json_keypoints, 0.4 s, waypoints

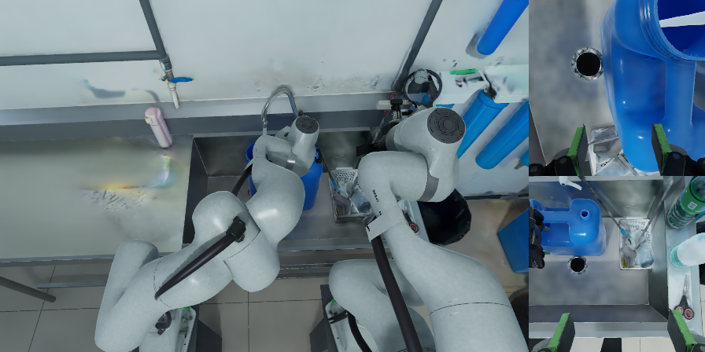R 345 -353 397, 47 1 -88, 2 -100 0, 88. L 501 -131 87, 18 9 -98, 98 -5 18, 66. Camera -184 -32 1149, 53 0 -85, -3 -100 -2
{"right": {"points": [288.7, -354.5, 502.6, 344.1, -299.1, 396.9, 346.2, -406.7, 396.5]}, "left": {"points": [479.3, -141.8, 204.3, 543.4, -132.9, 94.5, 459.2, -128.6, 79.1]}}

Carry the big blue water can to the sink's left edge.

{"left": {"points": [570.7, -137.1, 165.0, 635.0, -127.1, 55.5, 551.3, -123.5, 39.9]}}
